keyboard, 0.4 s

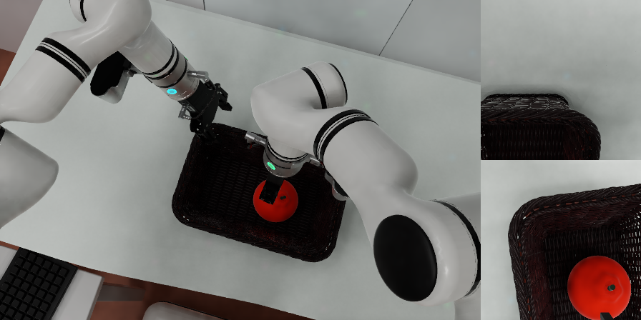R 56 764 183, -3 100 -4, -41 -5 -91, 29. L -37 770 299, 36 93 -7, 28 -3 96, 55. Camera 914, 0 96 29, 100 0 0

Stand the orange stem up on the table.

R> d15 f29 s11 i3 q7 l2
